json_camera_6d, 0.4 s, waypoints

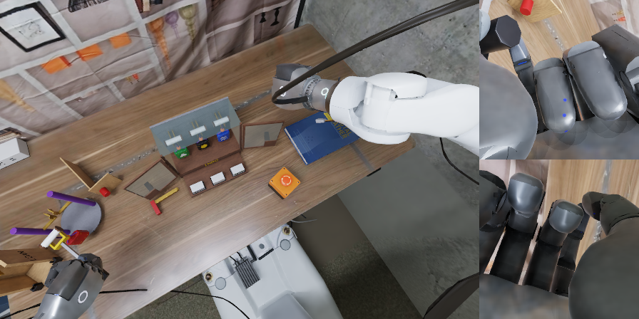R 139 -174 561, 37 -42 83, 87 46 -16, 0, tips -37 -156 231, -40 -161 231, -11 -127 172, 11 -127 167, 23 -134 139. L -389 250 521, -75 -28 60, 55 -77 33, 20, tips -69 150 219, -70 180 220, -32 148 128, -13 151 125, 2 166 111. Camera 776, 0 -33 -94
{"right": {"position": [0.139, -0.174, 0.561], "rotation": [0.312, -0.783, -0.537, 0.875, 0.458, -0.159], "gripper": 0.000, "thumb": [-0.037, -0.156, 0.231], "index": [-0.040, -0.161, 0.231], "middle": [-0.011, -0.127, 0.172], "ring": [0.011, -0.127, 0.167], "little": [0.023, -0.134, 0.139]}, "left": {"position": [-0.389, 0.250, 0.521], "rotation": [-0.366, -0.578, -0.729, 0.546, -0.768, 0.335], "gripper": 0.020, "thumb": [-0.069, 0.150, 0.219], "index": [-0.070, 0.180, 0.220], "middle": [-0.032, 0.148, 0.128], "ring": [-0.013, 0.151, 0.125], "little": [0.002, 0.166, 0.111]}}

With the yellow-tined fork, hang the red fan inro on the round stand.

{"right": {"position": [0.139, -0.174, 0.561], "rotation": [0.314, -0.783, -0.537, 0.874, 0.459, -0.159], "gripper": 0.000, "thumb": [-0.037, -0.155, 0.231], "index": [-0.040, -0.161, 0.231], "middle": [-0.011, -0.127, 0.172], "ring": [0.011, -0.127, 0.167], "little": [0.023, -0.134, 0.139]}, "left": {"position": [-0.384, 0.232, 0.536], "rotation": [-0.358, -0.594, -0.721, 0.568, -0.751, 0.337], "gripper": 0.000, "thumb": [-0.069, 0.149, 0.219], "index": [-0.070, 0.180, 0.220], "middle": [-0.032, 0.148, 0.128], "ring": [-0.013, 0.151, 0.125], "little": [0.002, 0.166, 0.111]}}
